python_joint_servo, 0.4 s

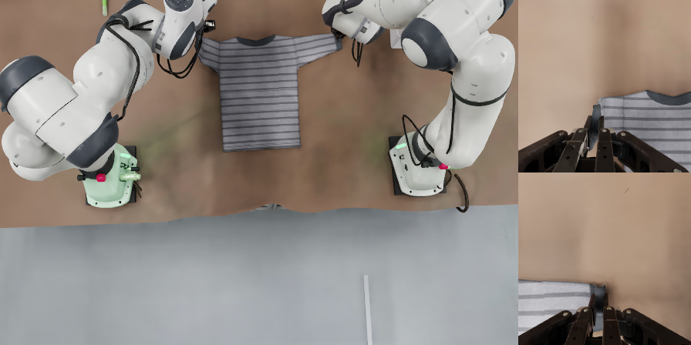R joints 60 23 -25 -140 66 167 -33, 446 -299 24, 16 17 -97, 12 -98 -15, 12. L joints -134 26 85 -143 -23 153 -30, 399 198 165, 31 3 -95, 0 -100 -3, 11. Camera -287 13 1303, 18 0 -98, -4 -100 -1
right.servo_j([1.039, 0.406, -0.442, -2.444, 1.153, 2.907, -0.579])
right.gripper.move(0.012)
left.servo_j([-2.334, 0.460, 1.489, -2.500, -0.409, 2.663, -0.524])
left.gripper.move(0.011)

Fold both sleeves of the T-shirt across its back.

right.servo_j([0.943, 0.394, -0.362, -2.430, 1.317, 2.906, -0.758])
right.gripper.move(0.000)
left.servo_j([-2.191, 0.687, 1.314, -2.178, -0.339, 2.403, -0.677])
left.gripper.move(0.000)
